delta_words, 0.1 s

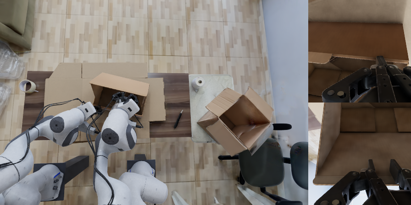R -51 911 195, 14 74 66, -98 0 22, 31. L -236 1066 135, 30 89 34, -94 20 29, 0. Camera 1250, 10 98 16, 100 -10 0

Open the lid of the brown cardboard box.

R left 3 up 23 away 32 tipaway 1 ccw 1 tipright 1 open 1 L right 4 down 8 near 3 tipaway 0
